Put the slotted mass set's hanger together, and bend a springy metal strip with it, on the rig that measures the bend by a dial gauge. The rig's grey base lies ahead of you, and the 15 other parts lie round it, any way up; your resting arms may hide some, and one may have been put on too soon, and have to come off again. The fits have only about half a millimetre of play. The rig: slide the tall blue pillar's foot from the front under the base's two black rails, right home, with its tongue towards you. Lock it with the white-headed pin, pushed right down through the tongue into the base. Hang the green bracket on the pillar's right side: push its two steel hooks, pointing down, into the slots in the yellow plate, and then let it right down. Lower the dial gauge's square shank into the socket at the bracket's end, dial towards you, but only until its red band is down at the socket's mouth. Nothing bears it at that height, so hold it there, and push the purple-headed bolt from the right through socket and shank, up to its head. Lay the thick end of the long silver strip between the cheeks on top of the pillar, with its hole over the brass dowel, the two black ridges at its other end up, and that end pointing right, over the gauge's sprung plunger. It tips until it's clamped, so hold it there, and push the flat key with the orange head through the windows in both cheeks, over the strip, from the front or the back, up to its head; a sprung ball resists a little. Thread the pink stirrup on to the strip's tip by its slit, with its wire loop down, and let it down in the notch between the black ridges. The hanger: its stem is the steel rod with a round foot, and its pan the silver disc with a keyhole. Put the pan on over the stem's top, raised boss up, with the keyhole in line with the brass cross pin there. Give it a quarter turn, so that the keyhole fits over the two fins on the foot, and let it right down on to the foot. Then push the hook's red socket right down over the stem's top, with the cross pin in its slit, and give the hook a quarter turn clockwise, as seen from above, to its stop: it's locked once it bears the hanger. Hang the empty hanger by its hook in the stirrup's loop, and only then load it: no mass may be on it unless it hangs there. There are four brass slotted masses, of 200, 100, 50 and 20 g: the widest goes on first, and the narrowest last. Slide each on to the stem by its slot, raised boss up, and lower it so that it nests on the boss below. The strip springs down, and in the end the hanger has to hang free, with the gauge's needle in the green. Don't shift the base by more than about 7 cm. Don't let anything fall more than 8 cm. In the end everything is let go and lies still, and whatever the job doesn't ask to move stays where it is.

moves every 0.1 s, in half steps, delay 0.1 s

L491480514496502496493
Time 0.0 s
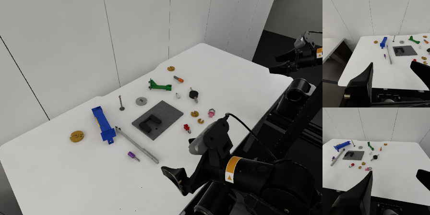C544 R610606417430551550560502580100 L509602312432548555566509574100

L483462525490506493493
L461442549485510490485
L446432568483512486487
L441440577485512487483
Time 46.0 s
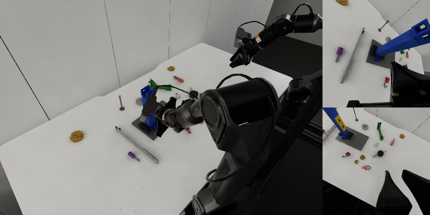C544 R574616434449582526525486596033 L496635377469568566545449574000

R472518505516472485500 L488430462484520521500
R474518505514474486500 L488436462484520521500
R474520505514474486500 L488438456484518521500
R472520505514472486500 L491436450483518522500
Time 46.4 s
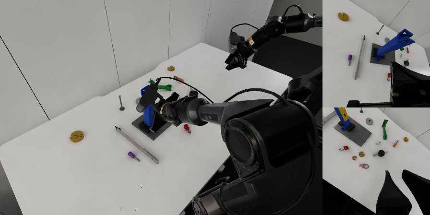C544 R570619435452584524511478597033 L495624370469571564557461572000

R472518505514474486500 L492438449484516521500
R472518505514472486500 L494442442484516521500
R473520504516472485500 L496444438483516522500
R474520505514474486500 L497446436483516522500
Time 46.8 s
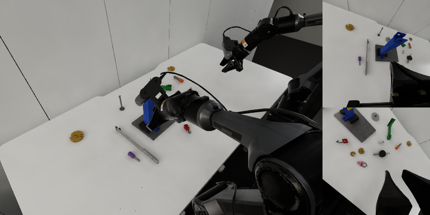C544 R566622435455586523494471596033 L496615361467573560567473569000

R473520507514472486500 L501448432481514521500
R472520505516472485500 L503450428481514521500
R473518504514472486500 L503454431481512521500
R469522505517470483500 L505460434483510519500
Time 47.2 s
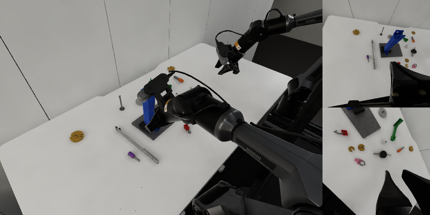C544 R562626436459588523478466591033 L497607349464575556575487565000

R466526505519466482500 L504464435484508518500
R463530505520462481500 L499474456490506513500
R462530506520460478500 L496484479493504507500
R462530506520460478500 L496490496
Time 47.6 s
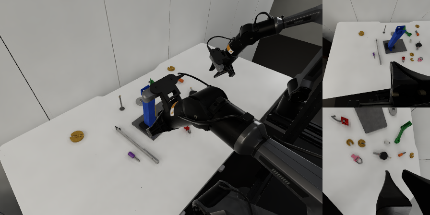C544 R557631437464590523457462582033 L498604341461576552578498562000

R462530506520460478500 L496492501
R466532505520462478500 L494492503
R466532505520462478500 L494490503
R466532505520462478500 L496492501
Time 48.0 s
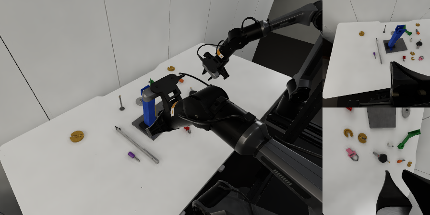C544 R550636438468591525437460566033 L498603341461575553578498562000

R466532505520460475500 L497496500
R467532506520460475500
R469532505520462475500
R470530507520462475500
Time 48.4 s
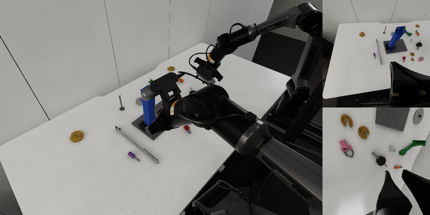C544 R544641438473592528420462546033 L498602341460575553578498562000

R470530507520462475500
R470532507520462475500
R470532507523462475500
R470532507523462475500
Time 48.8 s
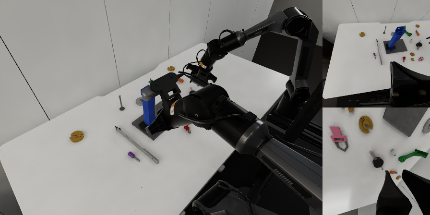C544 R538646439477592532408469525033 L498602341460575553578498562000

R470530507523462475500
R470530507522462474500
R470530507522462474500
R470530507520462475500
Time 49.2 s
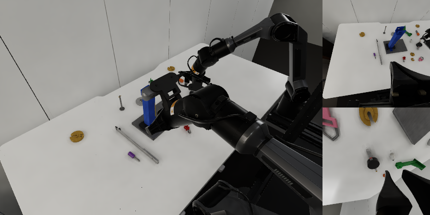C544 R531651440480591537402478501033 L498602341460575553578498562000

R470530507520462475500
R470528509523462475500
R472528508523462475500
R481518507517474481500
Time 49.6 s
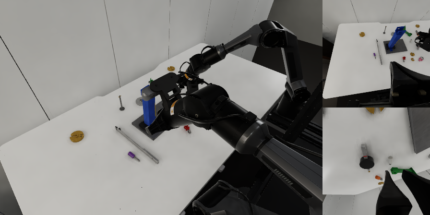C544 R525656441482589542403491479033 L498602341460575553578498562000

R489518505512482486500
R491518505510486490500
R493520507509488492500
R491520505509490492500
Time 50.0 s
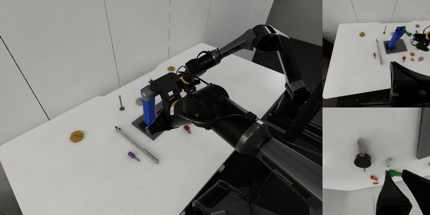C544 R524660442484588545405497470033 L498602341460575553578498562000

R491512503506492494500
R494510503504494496500
R496512504
R497514508
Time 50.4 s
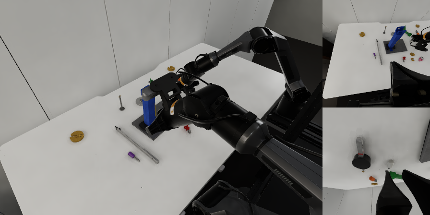C544 R523662442484588545405500468033 L498602341460575553578498562000

R497514508
R498508507
R500504506
R500500506
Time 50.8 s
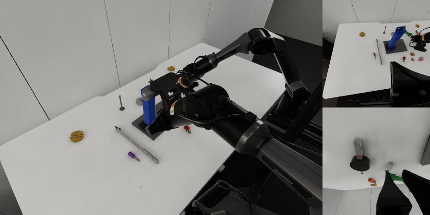C544 R523664442484588545406500466033 L498602341460575553578498562000

R500500506
R500500506
R500502506
R501502504
hold
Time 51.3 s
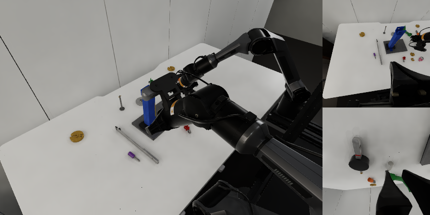C544 R522664442483587546406500466033 L498602341460575553578498562000

hold
hold
hold
R500512508500504500500
R497522514
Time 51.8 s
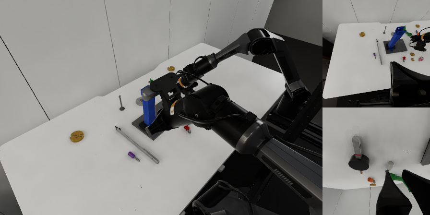C544 R522664443483587546406500466033 L498602341460575553578498562000

R497526517
R497522514
R493518510
R490514507
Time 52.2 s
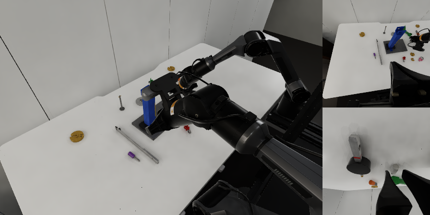C544 R523668446485587547405501468033 L498602341460575553578498562000

R490514507
R493510504
R494508503
R494506503
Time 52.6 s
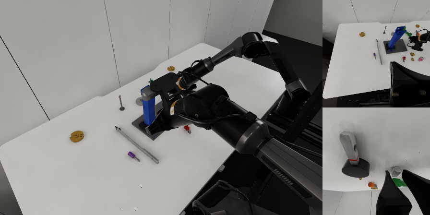C544 R522671447485587547405501467033 L498602341460575553578498562000

R493504501499500501494
R494502500499500501494
R496500499499500501492
R497500497499500501494
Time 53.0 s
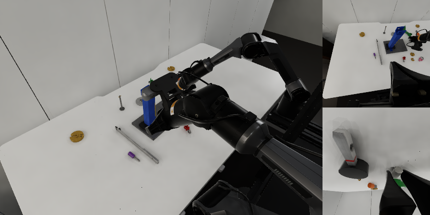C544 R522671447485587547405501468025 L498602341460575553578498562000

R497502497499500501493
R497502497499500501495
R497502497499500501494
R499500499499500501495
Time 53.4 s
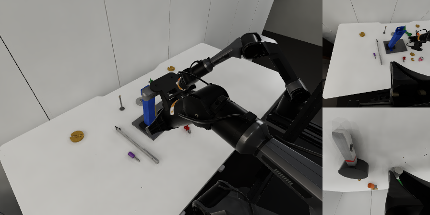C544 R521671447485587546405501468016 L498602341460575553578498562000

R499500499499500501494
R499500499499500501494
R500500500499500501485
R500500500500500500485
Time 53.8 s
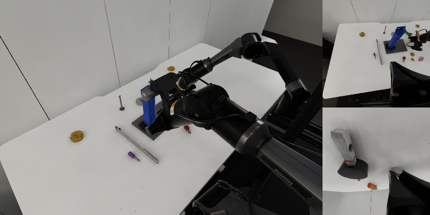C544 R521671447485587546405501467015 L498602341460575553578498562000

R503500500500500500486
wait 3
R503476497
R501452496
R495438474491506508490
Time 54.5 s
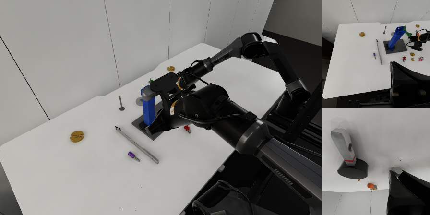C544 R521669447484587546405499468015 L498602341460575553578498562000

R488432456483510517490
R483442439474516522490
R482454426470516523490
R482464420468518525490
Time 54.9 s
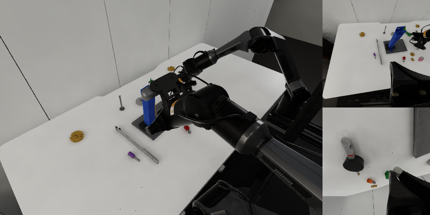C544 R519659440478590537404486477015 L498602341460575553578498562000

R479470420468518525490
R476476420467520526490
R475482422466520528490
R476490423466522528490
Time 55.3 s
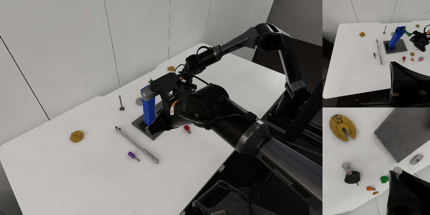C544 R515656428468592524405469492015 L498602341460575553578498562000

R476496423467522526490
R476496426466522525490
R476496429466524525490
R476492432466524525490
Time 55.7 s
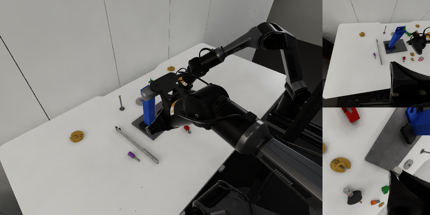C544 R512657417458590512410457511015 L498602341460575553578498562000

R477490433464524523490
R479486435464526523490
R479484437464526523490
R478482440463526522490
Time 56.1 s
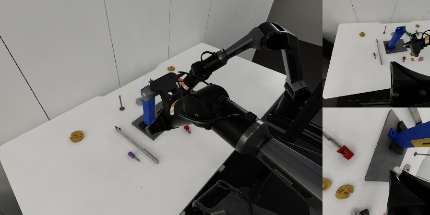C544 R509657408449586502419451533015 L498602341460575553578498562000

R478480443463526522490
R483478447464528521490
R483476450464528521490
R482474453464528521490
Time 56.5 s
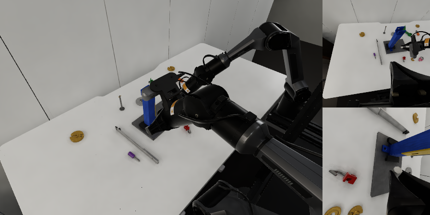C544 R506656400440580495431452554015 L498602341460575553578498562000

R482474456464528521490
R485472459464528521490
R487472463463528519490
R488470467464528518490
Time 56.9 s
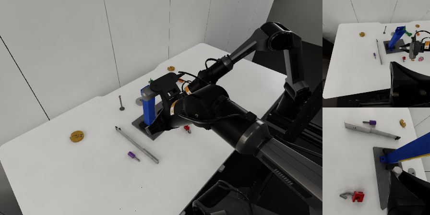C544 R504653394431572491446458573015 L498602341460575553578498562000

R486470471463528519490
R484476474466528519490
R481480477466528519490
R475492483466528519490
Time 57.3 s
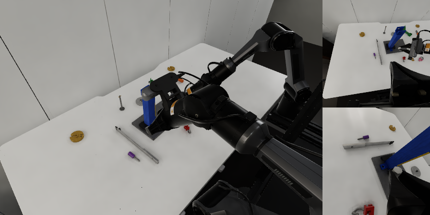C544 R502650391423564490464469588015 L498602341460575553578498562000

R469506488464528518490
R468522492466528516490
R466530494466528516490
R466528494467526518490
